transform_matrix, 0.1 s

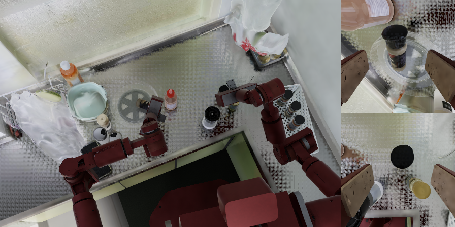R 502 -158 153, 42 5 -91, 12 -99 0, 62. L 505 147 118, 46 -8 -89, -74 51 -43, 61. Camera 66 167 1497, 29 -6 -96, -22 -98 0
right matrix: 0.900 0.118 0.421 0.502 0.106 -0.993 0.051 -0.158 0.424 -0.001 -0.906 0.153; gripper: 0.062
left matrix: -0.488 -0.745 0.455 0.505 -0.855 0.513 -0.077 0.147 -0.176 -0.427 -0.887 0.118; gripper: 0.061

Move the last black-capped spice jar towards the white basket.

right matrix: 0.897 0.124 0.424 0.502 0.110 -0.992 0.058 -0.157 0.427 -0.005 -0.904 0.151
left gripper: 0.062
